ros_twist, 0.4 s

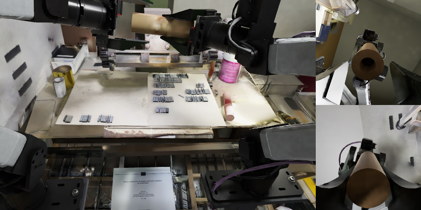R 262 -60 370, 72 69 -6, -16 8 -98, 44. L 260 -2 379, 50 -81 -30, 37 -11 92, 78. Camera -252 25 544, 78 -11 -61, -10 -99 5

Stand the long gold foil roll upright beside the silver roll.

right_twist: {linear: {x: -0.001, y: 0.001, z: 0.000}, angular: {x: 0.00, y: 0.00, z: 0.00}}
right_gripper: {position: 0.000}
left_twist: {linear: {x: -0.001, y: -0.001, z: 0.000}, angular: {x: -0.02, y: 0.00, z: 0.00}}
left_gripper: {position: 0.078}
